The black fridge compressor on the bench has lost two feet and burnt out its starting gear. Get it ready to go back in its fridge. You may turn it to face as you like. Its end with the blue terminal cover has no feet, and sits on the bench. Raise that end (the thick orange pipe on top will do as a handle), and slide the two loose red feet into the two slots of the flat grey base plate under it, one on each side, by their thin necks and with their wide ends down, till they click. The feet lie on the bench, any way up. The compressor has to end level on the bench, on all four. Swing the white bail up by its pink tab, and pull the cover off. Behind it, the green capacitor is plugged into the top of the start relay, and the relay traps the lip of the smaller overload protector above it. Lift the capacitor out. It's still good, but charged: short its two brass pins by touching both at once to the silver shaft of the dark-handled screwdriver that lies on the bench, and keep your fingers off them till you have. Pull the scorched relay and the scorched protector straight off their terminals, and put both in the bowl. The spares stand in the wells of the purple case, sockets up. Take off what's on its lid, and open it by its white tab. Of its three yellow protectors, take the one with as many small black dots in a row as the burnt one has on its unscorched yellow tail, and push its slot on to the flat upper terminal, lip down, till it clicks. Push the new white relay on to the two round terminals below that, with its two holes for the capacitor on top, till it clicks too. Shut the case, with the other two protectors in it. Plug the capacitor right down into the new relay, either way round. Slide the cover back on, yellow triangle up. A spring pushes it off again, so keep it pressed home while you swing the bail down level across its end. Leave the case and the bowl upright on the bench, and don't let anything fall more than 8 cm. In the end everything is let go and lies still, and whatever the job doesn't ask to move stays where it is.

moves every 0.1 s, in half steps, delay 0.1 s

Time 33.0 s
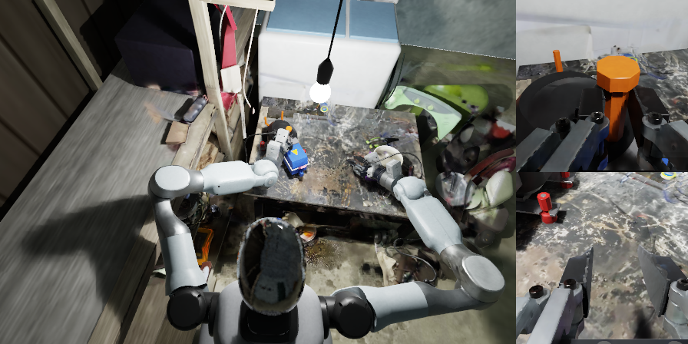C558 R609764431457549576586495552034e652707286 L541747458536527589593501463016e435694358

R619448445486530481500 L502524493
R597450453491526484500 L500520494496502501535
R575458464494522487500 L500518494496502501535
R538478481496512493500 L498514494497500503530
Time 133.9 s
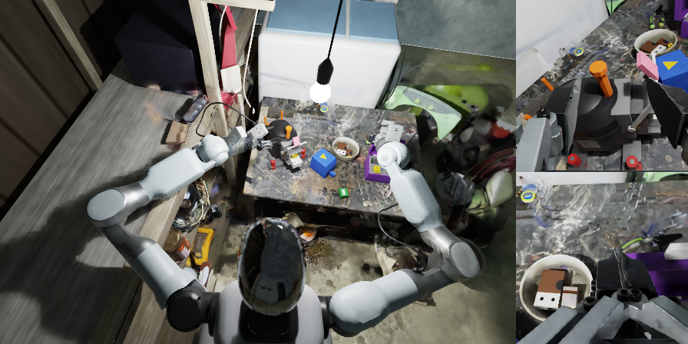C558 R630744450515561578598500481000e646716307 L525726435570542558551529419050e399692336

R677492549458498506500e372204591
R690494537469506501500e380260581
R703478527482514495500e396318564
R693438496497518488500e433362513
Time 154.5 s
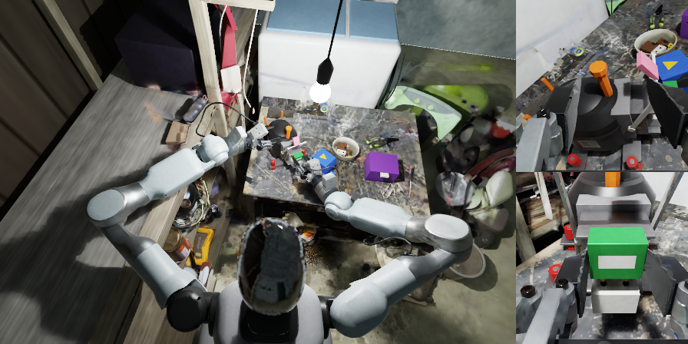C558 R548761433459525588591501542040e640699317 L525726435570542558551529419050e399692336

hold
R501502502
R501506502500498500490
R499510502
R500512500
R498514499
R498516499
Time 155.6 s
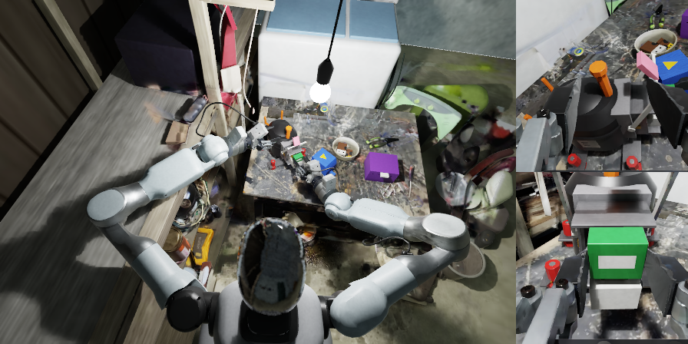C558 R548764433459525588590501543040e640700318 L525726435570542558551529419050e399692336

R498512501
R500506500
R500506500
R500506500
R500506500
R500506500
R500506500
R500504500
R500504500
R499504498
R499504498
R500504500
R500504500
R500502500498500501517
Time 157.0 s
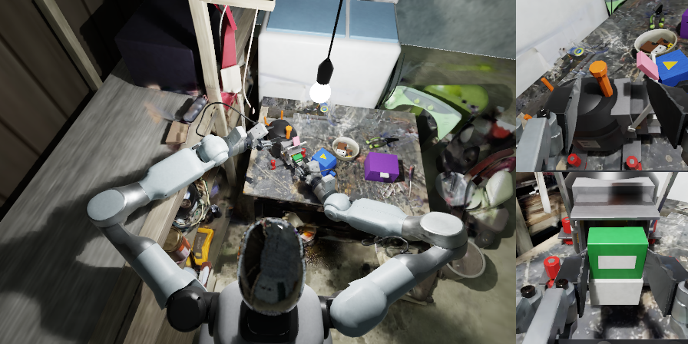C558 R548766434458524588590501543040e639701319 L525726435570542558551529419050e399692336

R500500500498500501517
R499498498500500500514
R498494499502500501505
R511484472
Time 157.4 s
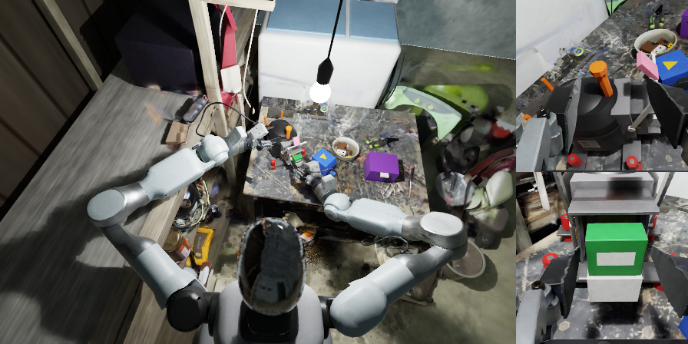C558 R548767434459525588591501542055e640701318 L525726435570542558551529419050e399692336

R526476445
R557476440498498501479
R576480447498496501479
R605486461500496500484e549544361
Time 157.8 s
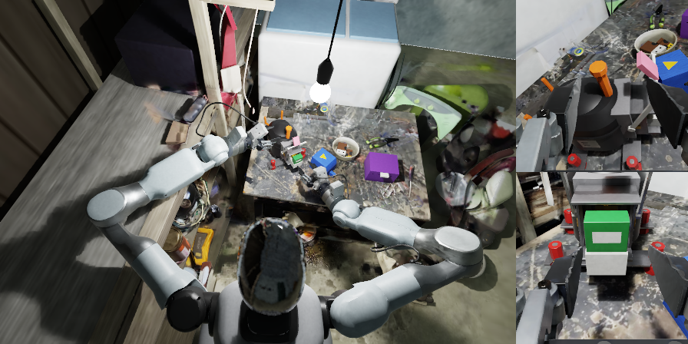C558 R556764424457526587590501544045e646702305 L525726435570542558551529419050e399692336

R616494469498494499494e537554360
R634494480498498499500
R632492483499498498500
R630502487499492498500
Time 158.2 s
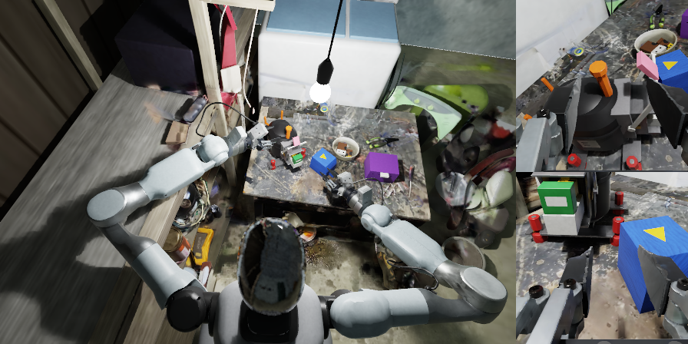C558 R578765417453530583587501549035e653710280 L525726435570542558551529419050e399692336

R629516492497488497500
R593554519491482490500
R547584541488474487500
R506586542488474489500
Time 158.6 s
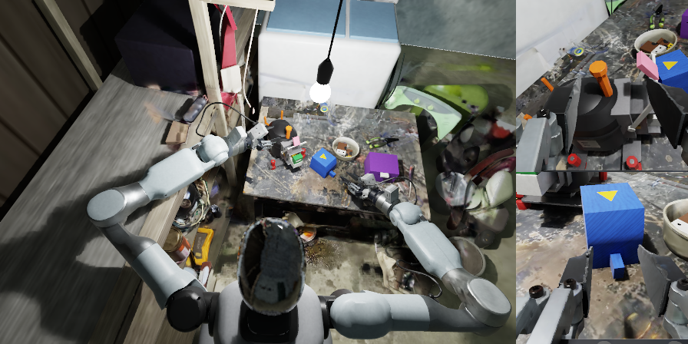C558 R597771415446534577582501557035e653713274 L525726435570542558551529419050e399692336

R502576537489482491500e486500596
R497540520494490493500e492514546
R501506512
R501492504
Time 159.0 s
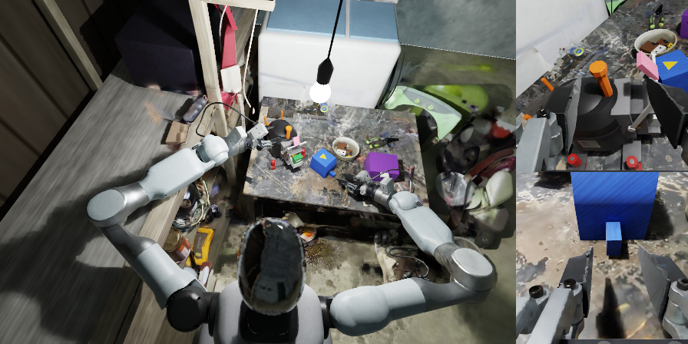C558 R597786422438544565572501569035e651710293 L525726435570542558551529419050e399692336

R499494502
R498494501
R496492501
R498494501
R498496501
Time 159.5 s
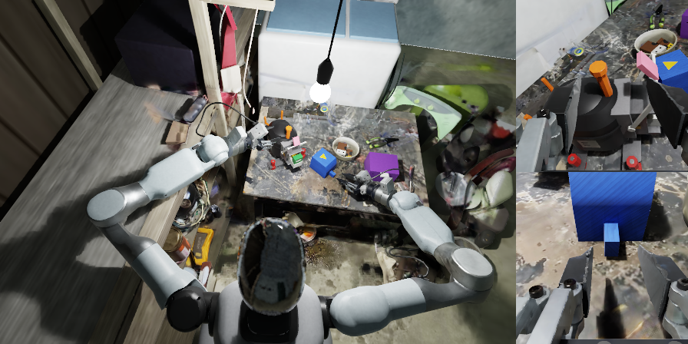C558 R597786422438544565572500569035e651710294 L525726435570542558551529419050e399692336

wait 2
R486514517
R471534529500496500500
R463540531
R470536532
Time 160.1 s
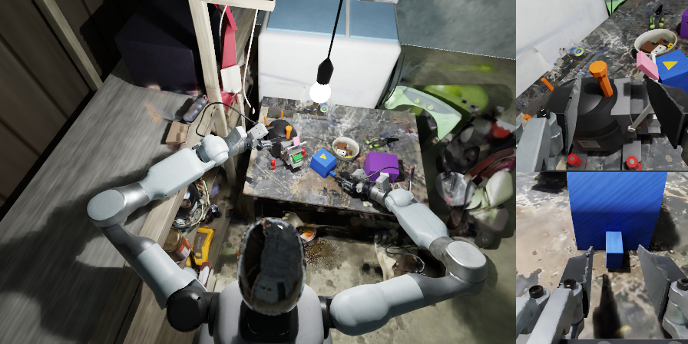C558 R593788426437543564571500570035e649710299 L525726435570542558551529419050e399692336

R485522519498502499471
R495510506499500498471
R502504501500500500480
R502504499500500500493
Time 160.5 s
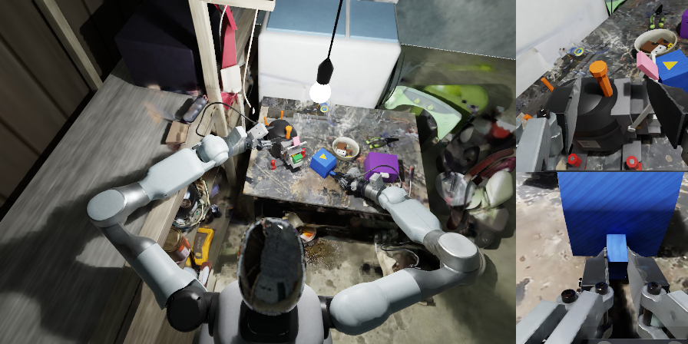C558 R590791429437544564571500570014e647710305 L525726435570542558551529419050e399692336

R500504500498500501493
R500502500498500501493
hold
hold
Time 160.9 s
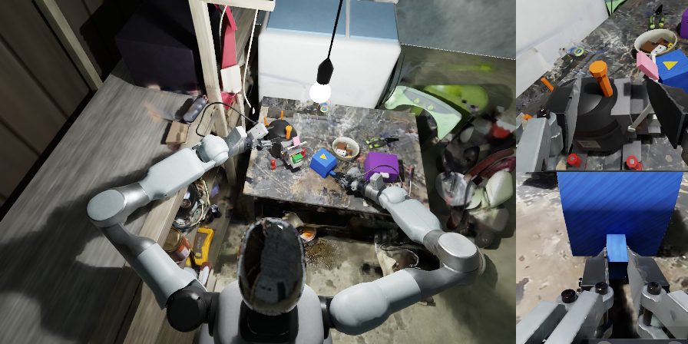C558 R590791429437544564571500570014e647711305 L525726435570542558551529419050e399692336

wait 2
R498480492500502500490
R496456487500504500490
R484450451502514501490
R468454418504524501490
R441466388501526504490
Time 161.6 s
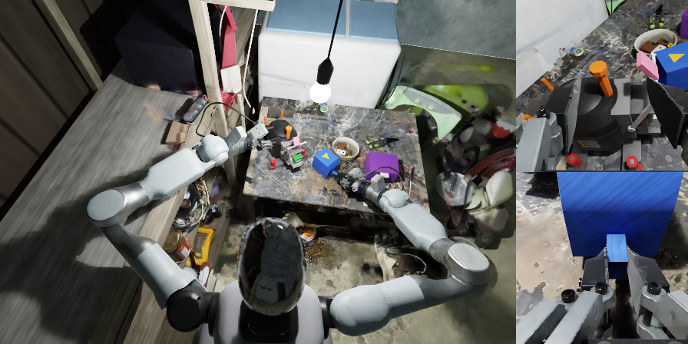C558 R591786424444545570577499563014e650710294 L525726435570542558551529419050e399692336

R424464387502526506490
R402460407504530505490
R385460427503532503490
R372464447501526504490
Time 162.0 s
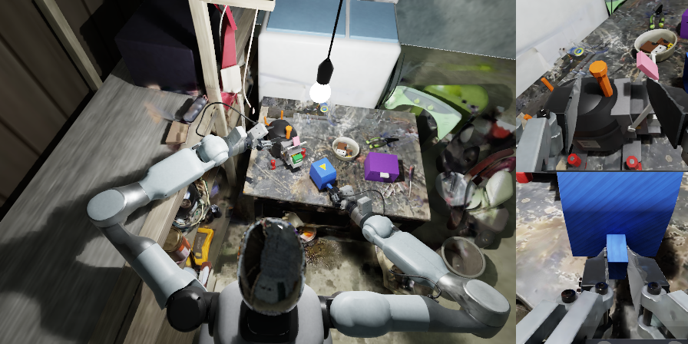C558 R582781407461544581590499544014e653713273 L525726435570542558551529419050e399692336

R375472465501522504490
R406482498501508502490e488504603
R431494520499492502490e486516568
R479492527
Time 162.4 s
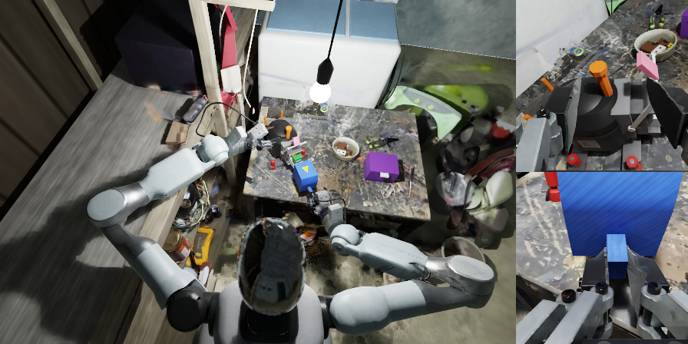C558 R559777401473544586595500530014e651712291 L525726435570542558551529419050e399692336

R496494514
R501496502
R501494502
R501494502
R501494502
R501494502
R501496502
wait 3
Le505472494
Le513444488
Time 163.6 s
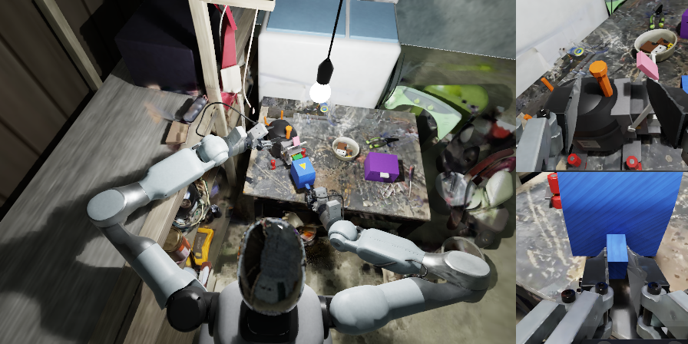C558 R558776404472543586595501531014e651713294 L525726435570541558550529419050e400691335

Le519432486
L496502501e523428485
L494500502e525432485
L492498502
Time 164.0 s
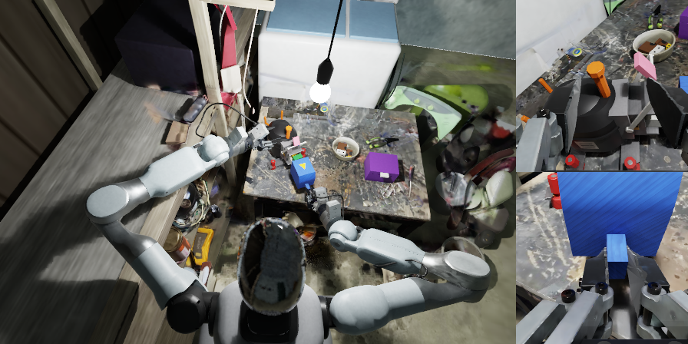C558 R558776404472543586595501531014e651713294 L525726434570542558550529418050e402682334

L493498504
L495498504
L496496501
L496496501
